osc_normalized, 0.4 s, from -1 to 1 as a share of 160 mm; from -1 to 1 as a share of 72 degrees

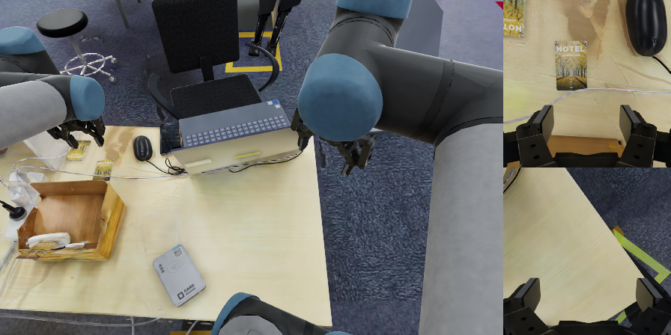R 336 -253 314, 1 0 -100, -65 -76 0, 85. L 521 327 160, 0 0 -100, 10 -100 0, 58. Camera 2 -115 742, 59 0 -81, -1 -100 -1

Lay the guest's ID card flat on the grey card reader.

[0.000, 0.000, 0.000, 0.000, 0.000, 0.000, -1.00, 0.020, 0.030, -0.045, -0.008, 0.001, 0.000, -0.36]
